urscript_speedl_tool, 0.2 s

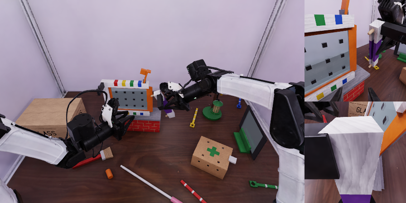R 50 473 548, -81 58 10, -3 -21 98, 22. L -98 471 483, 70 2 71, 71 0 -70, 34. Camera 663, -1 64 77, 100 1 0

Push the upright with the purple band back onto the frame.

speedl(in_tool([0.015, 0.056, -0.011, -0.09, 0.57, 0.37]), a=5) # right
rq_move(255) # right
speedl(in_tool([0.000, 0.000, 0.000, 0.00, 0.00, 0.00]), a=5) # left
rq_move(164) # left
